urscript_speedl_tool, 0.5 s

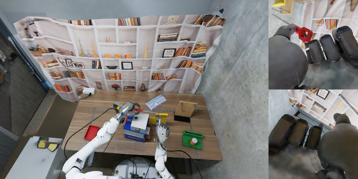R 186 972 529, 15 3 99, -30 95 2, 34, tips -56 -135 238, -54 -179 238, -21 -135 138, -1 -137 134, 13 -143 127. L 32 977 603, 79 59 13, -3 -18 98, 13, tips -59 154 214, -60 178 215, -33 154 123, -15 157 118, 1 164 112. Camera 1343, -1 77 64, 100 1 0

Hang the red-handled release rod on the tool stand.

speedl(in_tool([0.000, 0.000, 0.000, 0.00, 0.00, 0.00]), a=5) # right
rq_move(166) # right
set_thumb([0.000, 0.000, 0.000]) # right
set_index([0.000, 0.000, 0.000]) # right
set_middle([0.000, 0.000, 0.000]) # right
set_ring([0.000, 0.000, 0.000]) # right
set_little([0.000, 0.000, 0.000]) # right
speedl(in_tool([-0.146, -0.044, 0.153, -0.18, 0.14, 0.25]), a=5) # left
rq_move(255) # left
set_thumb([0.000, 0.000, 0.000]) # left
set_index([0.000, 0.000, 0.000]) # left
set_middle([0.000, 0.000, 0.000]) # left
set_ring([0.000, 0.000, 0.000]) # left
set_little([0.000, 0.000, 0.000]) # left
